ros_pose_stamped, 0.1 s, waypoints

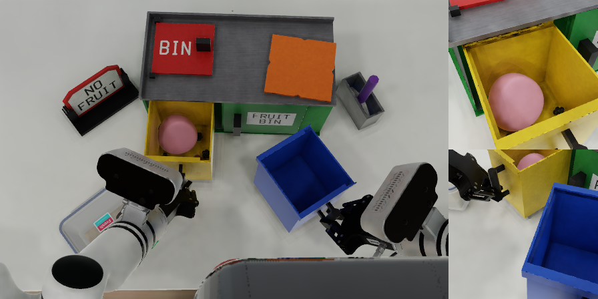R 226 -120 90, 29 47 -83, 79 -61 -7, 14. L 289 110 60, 55 -26 -79, -43 -90 -1, 14. Camera 101 44 791, 32 -1 -95, -2 -100 0
right_pose: {position: {x: 0.2263, y: -0.1201, z: 0.0896}, orientation: {x: -0.863, y: -0.414, z: -0.244, w: 0.155}}
right_gripper: {position: 0.0140}
left_pose: {position: {x: 0.2891, y: 0.1101, z: 0.0603}, orientation: {x: 0.924, y: -0.209, z: 0.313, w: 0.068}}
left_gripper: {position: 0.0140}

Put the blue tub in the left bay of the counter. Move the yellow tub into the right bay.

right_pose: {position: {x: 0.2374, y: -0.0602, z: 0.1096}, orientation: {x: -0.868, y: -0.427, z: -0.176, w: 0.185}}
right_gripper: {position: 0.0000}
left_pose: {position: {x: 0.2497, y: 0.1408, z: 0.1103}, orientation: {x: 0.887, y: -0.269, z: 0.355, w: 0.122}}
left_gripper: {position: 0.0000}
